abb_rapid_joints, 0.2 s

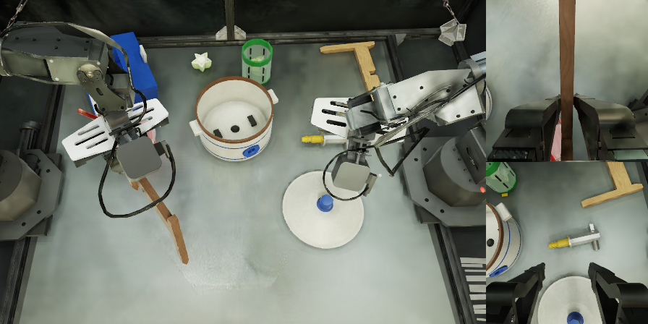R joints 10 -15 32 -27 78 -60, 55 -206 173, 42 2 -91, -19 -98 -11, 48. L joints 0 -9 17 -11 83 60, -32 166 196, -22 0 -98, -55 83 13, 12. Camera -317 -14 778, 44 -1 -90, -3 -100 0
T_ROB_R: MoveAbsJ [9.7,-14.9,31.8,-26.6,78.3,-60.1], vmax, fine, tool0;
T_ROB_R: g_MoveTo 48.3;
T_ROB_L: MoveAbsJ [-0.4,-8.6,17.1,-11.3,83.2,59.9], vmax, fine, tool0;
T_ROB_L: g_MoveTo 12.0;

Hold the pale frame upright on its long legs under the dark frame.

T_ROB_R: MoveAbsJ [1.5,-18.9,36.6,-22.7,77.8,-73.4], vmax, fine, tool0;
T_ROB_R: g_MoveTo 48.6;
T_ROB_L: MoveAbsJ [-2.8,-9.4,15.5,-7.2,84.8,63.4], vmax, fine, tool0;
T_ROB_L: g_MoveTo 0.0;
